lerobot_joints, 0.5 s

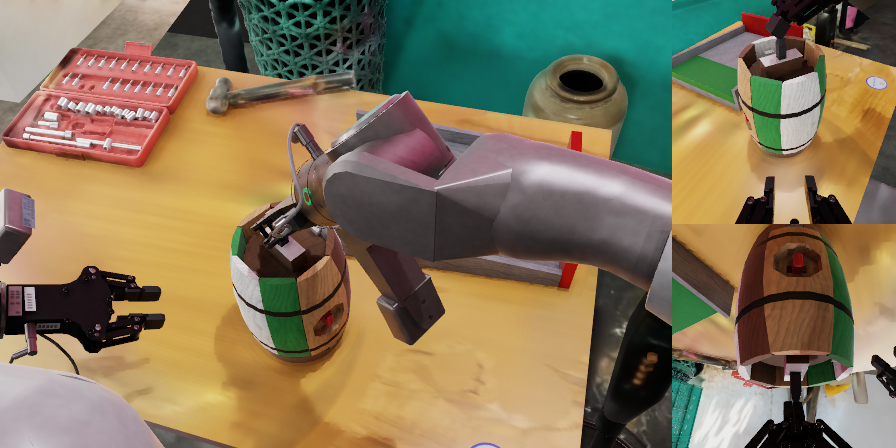R joints 74 51 -91 -116 -95 -43 16, 413 -25 205, 40 53 -75, -80 60 -1, 0. L joints -69 73 122 -116 -52 -13 -2, 334 106 129, 41 -78 -47, -88 -47 0, 28. Camera 12 -202 725, 60 17 -78, 19 -98 -8
{"right_j1.pos": 74.3, "right_j2.pos": 50.7, "right_j3.pos": -90.9, "right_j4.pos": -116.4, "right_j5.pos": -94.9, "right_j6.pos": -43.0, "right_j7.pos": 16.2, "right_grip.pos": 0, "left_j1.pos": -69.2, "left_j2.pos": 72.9, "left_j3.pos": 121.7, "left_j4.pos": -116.2, "left_j5.pos": -51.9, "left_j6.pos": -12.7, "left_j7.pos": -2.1, "left_grip.pos": 39}

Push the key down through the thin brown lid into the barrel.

{"right_j1.pos": 73.4, "right_j2.pos": 50.5, "right_j3.pos": -91.8, "right_j4.pos": -115.7, "right_j5.pos": -96.1, "right_j6.pos": -42.3, "right_j7.pos": 15.8, "right_grip.pos": 0, "left_j1.pos": -69.2, "left_j2.pos": 72.9, "left_j3.pos": 121.7, "left_j4.pos": -116.2, "left_j5.pos": -51.9, "left_j6.pos": -12.7, "left_j7.pos": -2.1, "left_grip.pos": 38}
